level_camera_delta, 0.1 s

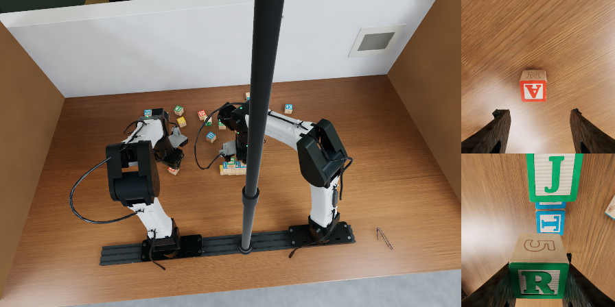R 38 798 447, 3 100 -3, -2 3 100, 29. L -243 848 454, 1 100 -1, 88 -1 -47, 55. Camera 920, -2 86 51, 100 2 0

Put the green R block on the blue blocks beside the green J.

R491491503503496504483 L500500500500500500501
